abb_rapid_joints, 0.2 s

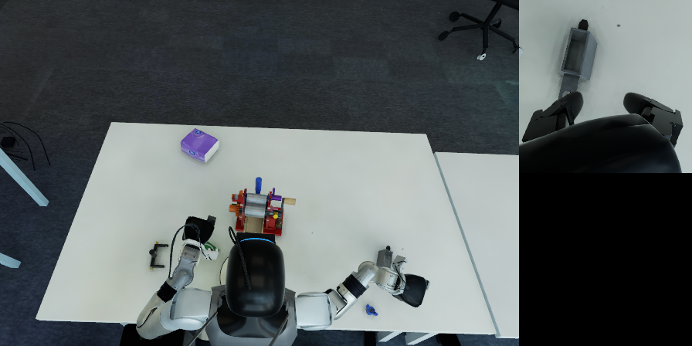R joints -20 -25 -52 0 -85 65 36, 142 -470 56, 47 -17 -87, -15 -98 11, 46, tips -16 56 131, -17 111 128, -50 43 60. L joints 1 40 -12 -42 73 19 -33, 255 164 80, 24 7 -97, 89 -41 19, 48, tips 10 53 126, 12 111 133, 45 40 55. Camera -152 3 1053, 56 -1 -83, 2 -100 3
T_ROB_R: MoveAbsJ [-19.7,-24.7,-52.3,-0.1,-85.3,65.1,36.4], vmax, fine, tool0;
T_ROB_R: g_MoveTo 46.0;
T_ROB_R: Set_thumb [-15.8,55.6,130.8];
T_ROB_R: Set_index [-17.2,110.5,128.0];
T_ROB_R: Set_middle [-49.8,42.9,59.8];
T_ROB_L: MoveAbsJ [1.2,40.3,-11.7,-42.4,73.2,18.7,-32.6], vmax, fine, tool0;
T_ROB_L: g_MoveTo 47.7;
T_ROB_L: Set_thumb [10.0,53.5,125.8];
T_ROB_L: Set_index [11.7,111.2,133.1];
T_ROB_L: Set_middle [45.0,39.8,54.7];

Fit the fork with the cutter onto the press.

T_ROB_R: g_MoveTo 50.9;
T_ROB_R: Set_thumb [-15.8,55.8,130.8];
T_ROB_R: Set_index [-17.0,109.9,128.0];
T_ROB_R: Set_middle [-49.7,42.9,59.6];
T_ROB_L: MoveAbsJ [3.3,39.9,-4.9,-40.7,70.0,24.2,-36.1], vmax, fine, tool0;
T_ROB_L: g_MoveTo 44.7;
T_ROB_L: Set_thumb [10.0,53.3,125.8];
T_ROB_L: Set_index [11.7,111.3,133.1];
